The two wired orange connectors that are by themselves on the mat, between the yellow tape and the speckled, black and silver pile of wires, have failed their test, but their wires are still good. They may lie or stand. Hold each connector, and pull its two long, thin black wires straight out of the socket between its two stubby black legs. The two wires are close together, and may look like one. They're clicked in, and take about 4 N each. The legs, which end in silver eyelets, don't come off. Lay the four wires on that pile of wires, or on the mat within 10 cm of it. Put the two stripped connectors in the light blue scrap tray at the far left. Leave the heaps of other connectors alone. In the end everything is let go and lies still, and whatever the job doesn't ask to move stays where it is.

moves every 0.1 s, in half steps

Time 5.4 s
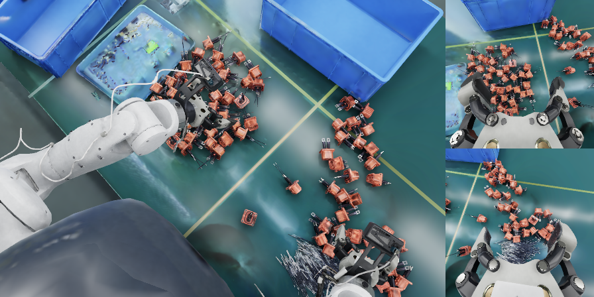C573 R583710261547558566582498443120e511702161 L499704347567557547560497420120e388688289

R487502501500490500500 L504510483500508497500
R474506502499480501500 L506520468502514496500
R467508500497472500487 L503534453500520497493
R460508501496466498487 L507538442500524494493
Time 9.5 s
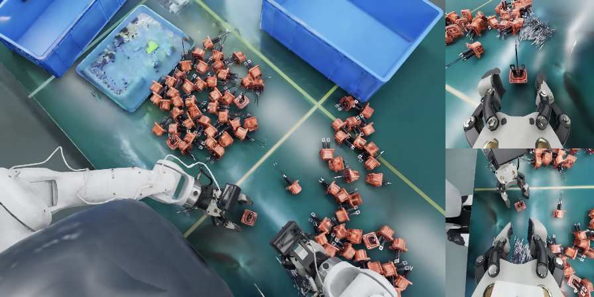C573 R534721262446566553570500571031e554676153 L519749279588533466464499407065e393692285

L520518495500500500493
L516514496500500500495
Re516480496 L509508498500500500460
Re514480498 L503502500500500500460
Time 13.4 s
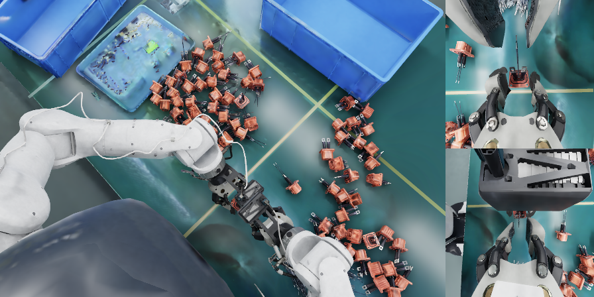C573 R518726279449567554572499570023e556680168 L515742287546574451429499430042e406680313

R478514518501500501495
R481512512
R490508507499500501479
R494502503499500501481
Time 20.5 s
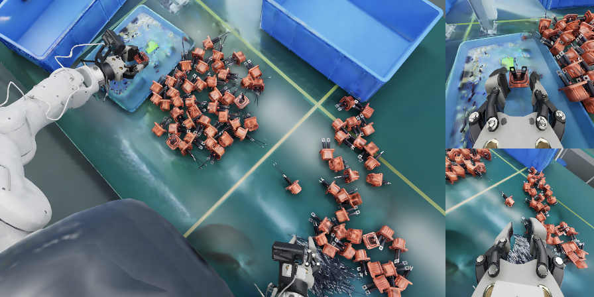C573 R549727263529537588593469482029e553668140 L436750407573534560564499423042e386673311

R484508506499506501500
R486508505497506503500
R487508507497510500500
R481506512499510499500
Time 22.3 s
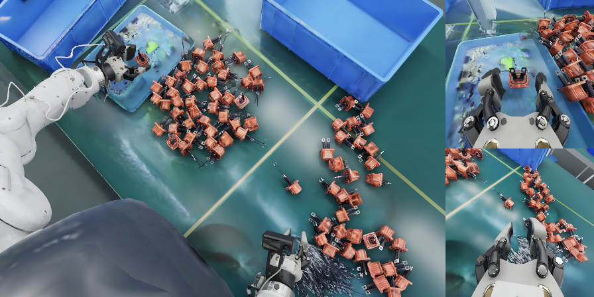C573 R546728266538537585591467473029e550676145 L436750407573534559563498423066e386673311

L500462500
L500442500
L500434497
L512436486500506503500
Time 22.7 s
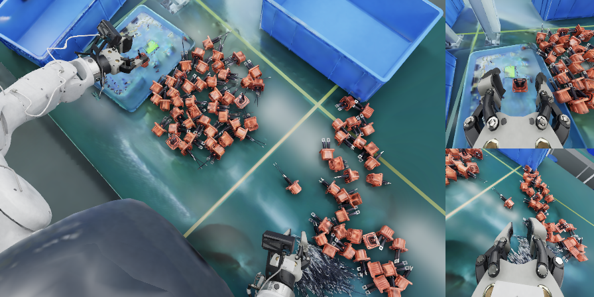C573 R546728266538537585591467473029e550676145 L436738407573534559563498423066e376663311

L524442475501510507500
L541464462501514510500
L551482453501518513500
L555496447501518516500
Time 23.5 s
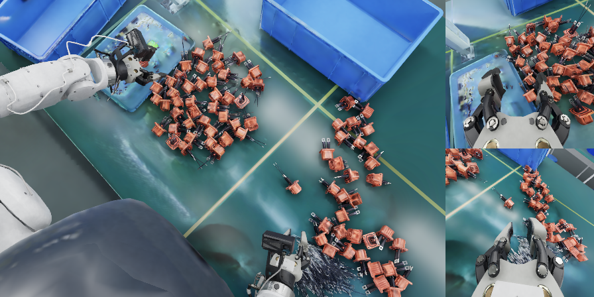C573 R546728266538537585591467473029e550676145 L455732390577548542543510410066e370650313

L556498451501518513500
L556500451501518513500
L556500451502518514500
L556500451502520514500
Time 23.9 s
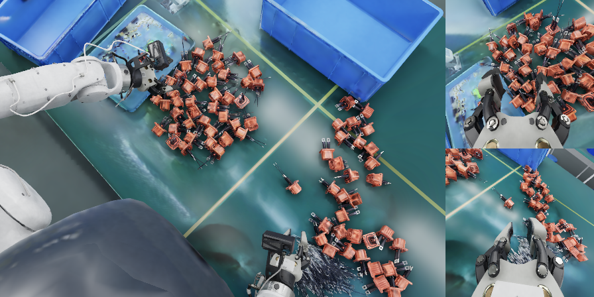C573 R546728266538537585591467473029e550676145 L465732381576555534531515406066e371650314

L557498450501520513500
L559498451501518513500
L559498451501518513500
L559498449501518513500
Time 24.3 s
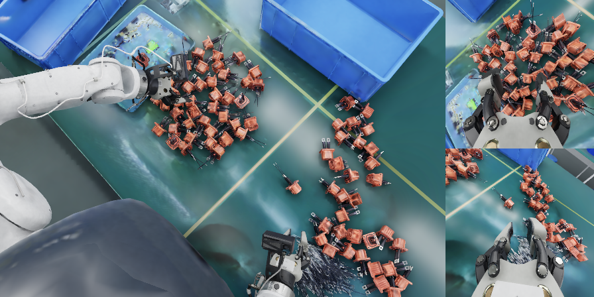C573 R546728266538537585591467473029e550676145 L477733371573564523514519403066e374653316

L557496450501518513500
L560496450501520513500e525534501
L559496451501520513500e530538503
L560494453502518511500
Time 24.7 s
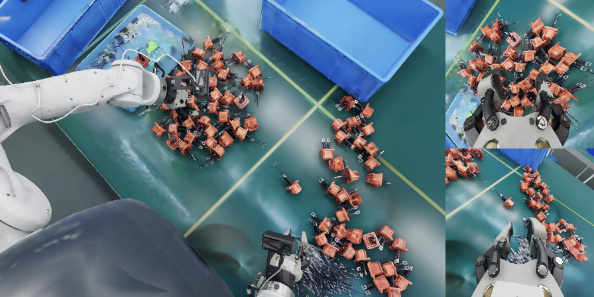C573 R546728266538537585591467473029e550676145 L487733361569571514500519402066e379658316

L561494454502518511500
L560496450501518513500
L559496451501518513500
L560496450502520511500
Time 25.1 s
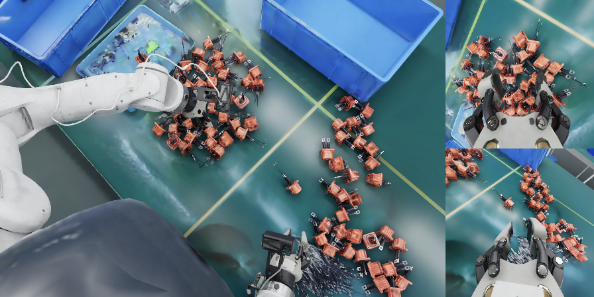C573 R546728266538537585591467473029e550676145 L499733351562579506483520403066e389665318

L559496451502520511500
L557498453502518514500
L557498453502518514500
L560496450501520513500
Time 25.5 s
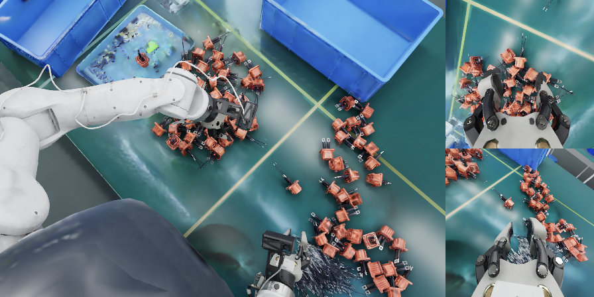C573 R546728266538537585591467473029e550676145 L510733341553585499468519407066e401670320

L559498451501518513500
L559498451501518513500
L557498450501520513500
L557498453502518514500
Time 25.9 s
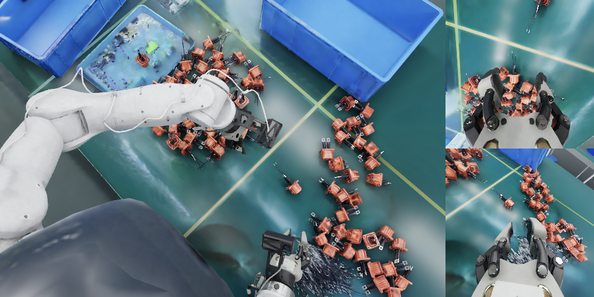C573 R546728266538537585591467473029e550676145 L522733331543590493454515412066e416672320

L557498453502518514500
L557500450501520513500
L556504451502518514500
L554508453501518516500
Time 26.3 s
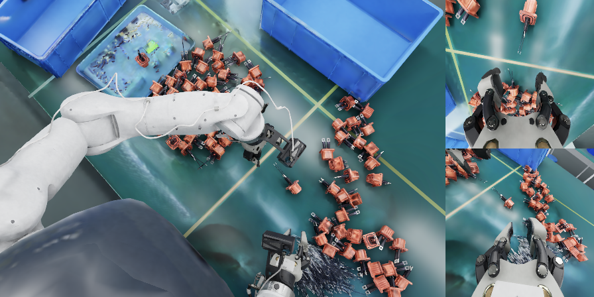C573 R546728266538537585591467473029e550676145 L533734321532594489441511420066e434672318

L554508453499518514500
L554512455502518514500
L550514457502516514500e586466481
L532508473502510509500e554466494
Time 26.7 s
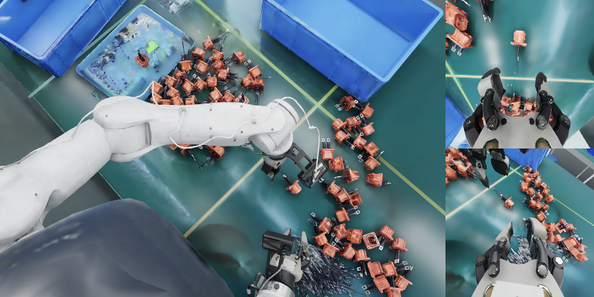C573 R546728266538537585591467473029e550676145 L543737312522597486431505427066e450668314

L525508485504508507500
L525512480501508507500
L527510473501510507500
L522508482501508507500e542474483
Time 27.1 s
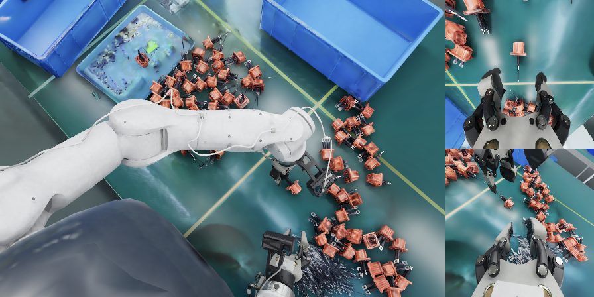C573 R546728266538537585591467473029e550676145 L548739307516598485427501432066e459665310

L515504489e527476494
L509502498503502503500
L510504493503504503500
L513504488
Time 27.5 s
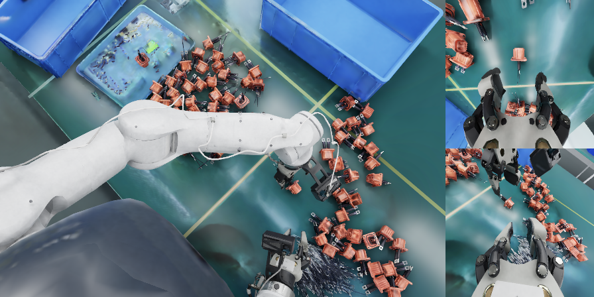C573 R546728266538537585591467473029e550676145 L550740306513598486425500434066e464661308

L512504489500504503500
L510504491e523480490
L510502491500504503500e523478490
L506502500504504504500
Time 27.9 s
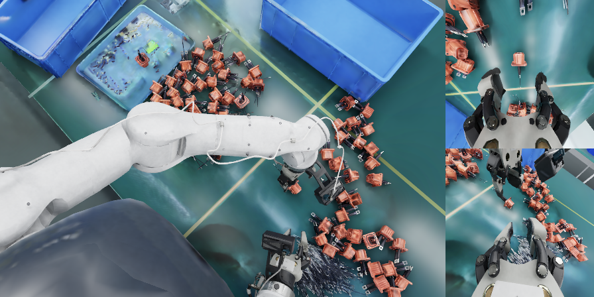C573 R546728266538537585591467473029e550676145 L552741304511598485423499436066e468659306

L504500499
hold
hold
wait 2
L502516496
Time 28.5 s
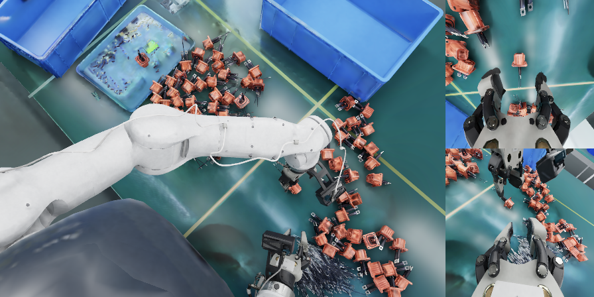C573 R546728266538537585591467473029e550676145 L553741304510598486423499436066e469658304

L502532493
L500544492
L499548493
L499544496
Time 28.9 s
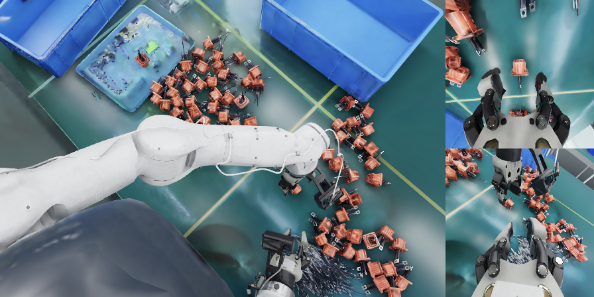C573 R546728266538537585591467473029e550676144 L553749303511598485423499436066e472660299

Re486508491 L500536497
Re482510489 L500528497500500500492e512498481
L499522499500500500492e509498486
L498512507503500500460
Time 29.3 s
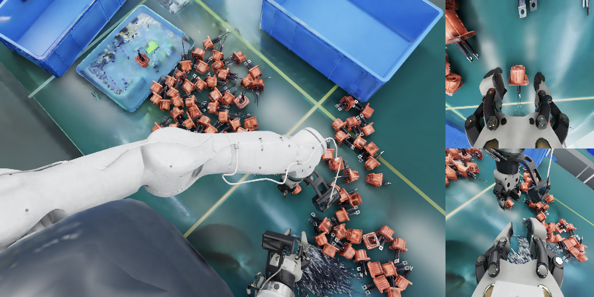C573 R546728266538537585591467473029e548677144 L554754302511598485423498436053e475660294

L498504504503500500460
L499500501501500499460
L499500501500500500460
L500502500500498500460
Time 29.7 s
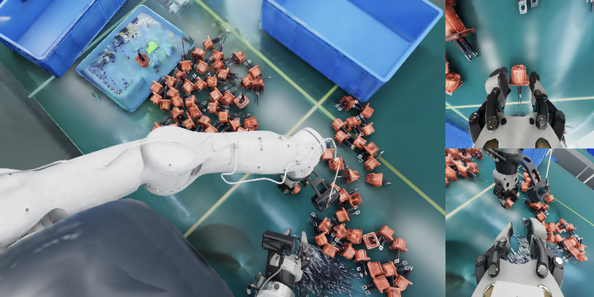C573 R546728266538537585591467473029e548677143 L553755302511598486423499436041e474660295

L501500499500498500460
L501482499
L500464500
L501464501496482498490
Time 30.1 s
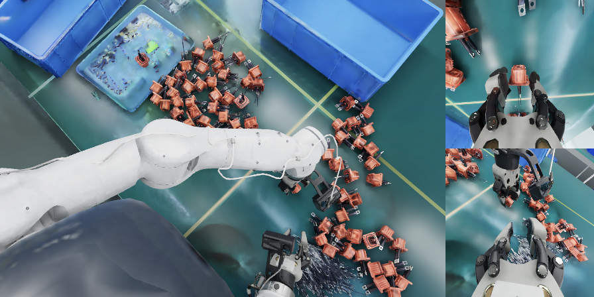C573 R546728266538537585591467473029e547677143 L553751302511598486425499434041e472660298

L501472499492468500490
Re488506492 L497482497491464502490
Re486508491 L499486499493464501490
L499490499492466500490
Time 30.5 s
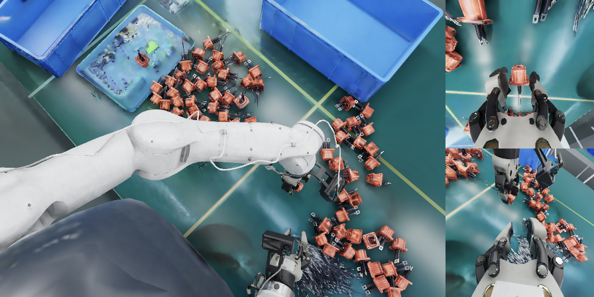C573 R546728266538537585591467473029e546678142 L553747302514598484442495418041e469661303

L496492498490466501490
L496492498491464502490
L496492498491464502490
L497492497491464502490
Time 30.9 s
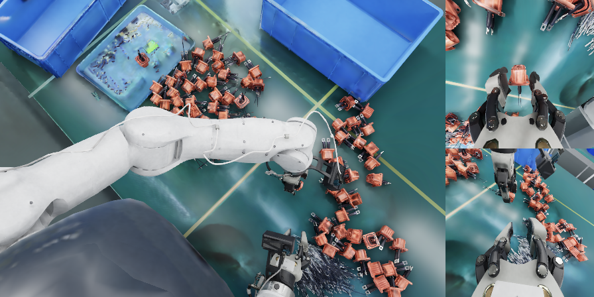C573 R546728266539537585591467473029e546678142 L551745302517597482469488406041e465663306

L496492498491464502490
Re488506492 L497492497493464501490
Re486506494 L496494498493464501490
L496494496490466501490
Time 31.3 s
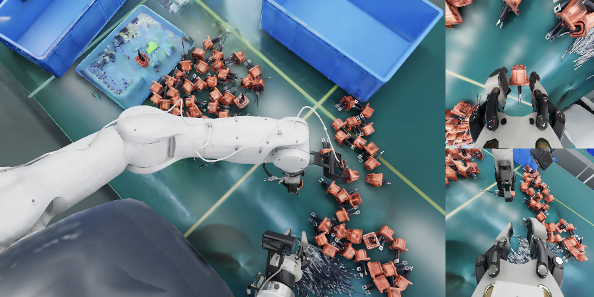C573 R546728266538537585591467473029e545679142 L550744302521596483492484402041e462665307

L496494498490466501490
L496494498491464502490
L496496498491464502490
L497496497491464502490
